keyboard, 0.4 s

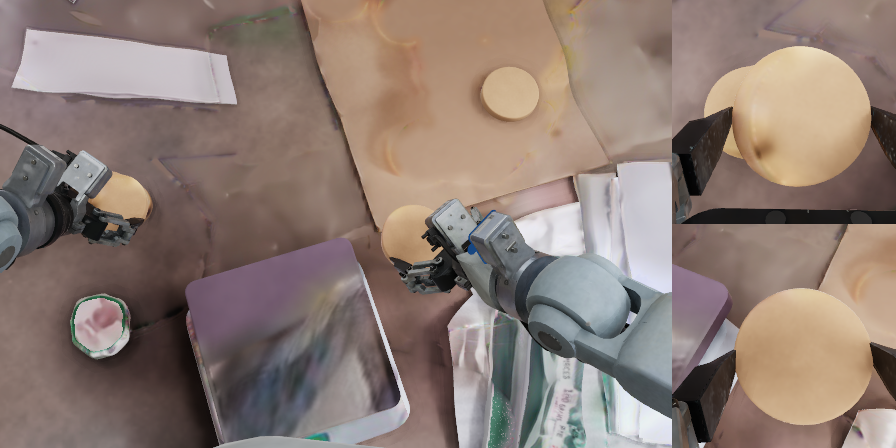R 102 1050 307, -45 77 46, 71 1 70, 83. L -294 1089 365, 26 88 39, 82 1 -57, 84. Camera 1192, 0 96 30, 100 0 0

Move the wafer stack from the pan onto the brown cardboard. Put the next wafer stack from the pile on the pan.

R> d42 f18 w34 e7 x15 L> d44 r10 s34 x16
